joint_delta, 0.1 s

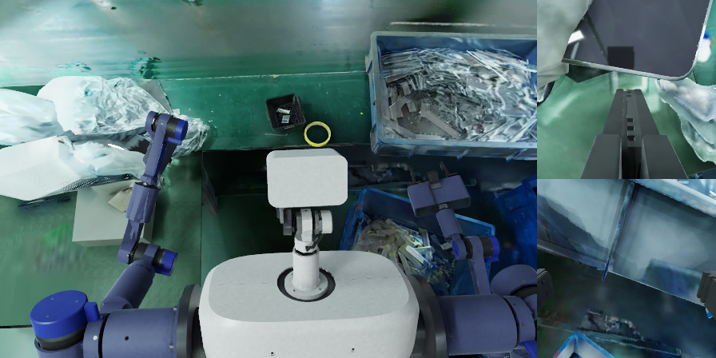R joints -84 68 107 -133 20 28 -10, 437 -435 95, 93 -1 -37, 10 -95 29, 82. L joints 4 95 -71 -71 -3 111 -84, 529 377 37, 4 10 -99, 91 -41 0, 0. Camera 14 59 1218, 35 -1 -94, -4 -100 -1

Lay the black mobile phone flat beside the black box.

L497499499505499499502500
